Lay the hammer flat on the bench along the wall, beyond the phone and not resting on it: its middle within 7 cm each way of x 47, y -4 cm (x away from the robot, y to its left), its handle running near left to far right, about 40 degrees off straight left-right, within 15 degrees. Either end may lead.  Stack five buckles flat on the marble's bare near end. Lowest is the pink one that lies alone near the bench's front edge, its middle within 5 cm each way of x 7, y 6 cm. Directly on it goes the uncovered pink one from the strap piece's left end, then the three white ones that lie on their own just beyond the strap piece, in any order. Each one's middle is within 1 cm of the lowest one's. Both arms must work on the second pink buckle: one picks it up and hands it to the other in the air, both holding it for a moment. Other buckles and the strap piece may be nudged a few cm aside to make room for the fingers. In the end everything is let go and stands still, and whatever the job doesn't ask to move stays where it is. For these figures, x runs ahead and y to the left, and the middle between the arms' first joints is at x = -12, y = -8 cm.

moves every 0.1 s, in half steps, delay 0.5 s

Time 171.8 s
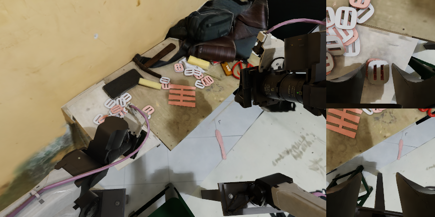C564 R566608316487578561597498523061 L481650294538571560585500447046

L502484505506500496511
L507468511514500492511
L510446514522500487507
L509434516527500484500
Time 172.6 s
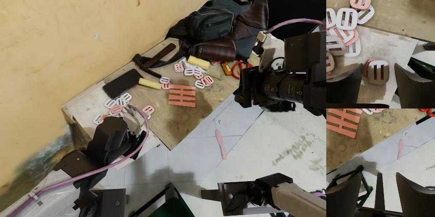C564 R566608316487578561597498523061 L482646295540567563585500447056

L505384508483500513509
L507398511488500508500
L505436508494500504500
L505460508
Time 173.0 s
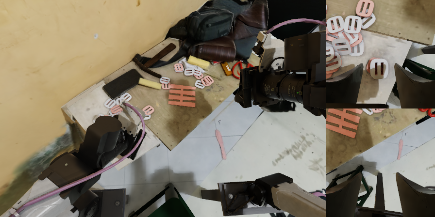C564 R566608316487578561597498523061 L480636292537573558585500447063

L504474506
L502478505
L504478506
L504478506
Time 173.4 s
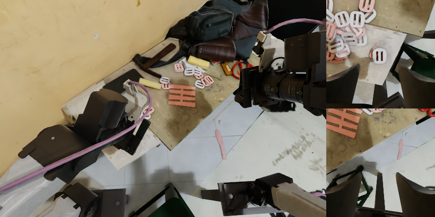C564 R566608316487578561597498523061 L480625293531581550585500447069

L504478506
L504478506
L504478506
L502482505
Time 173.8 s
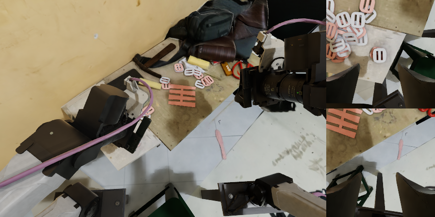C564 R566608316487578561597498523061 L480625293531581550585500447069

L501490503
L500496500
hold
hold
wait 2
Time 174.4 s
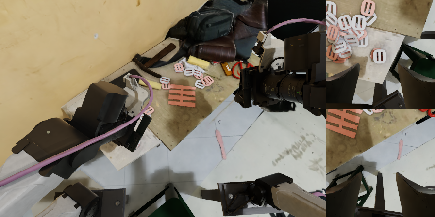C564 R566608316487578561597498523061 L481622293532580551585500447069

hold
hold
hold
hold
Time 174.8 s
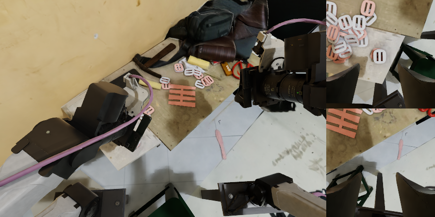C564 R566608316487578561597498523061 L481622293532580551585500447069

hold
hold
hold
hold
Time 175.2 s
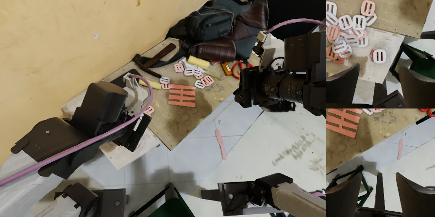C564 R566608316487578561597498523061 L481622293532580551585500447069

hold
hold
hold
hold
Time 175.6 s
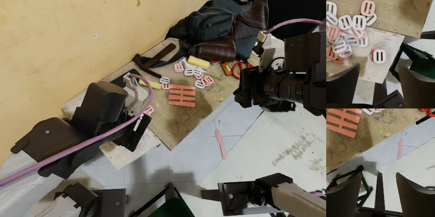C564 R566608316487578561597498523061 L481622293532580551585500447069

done
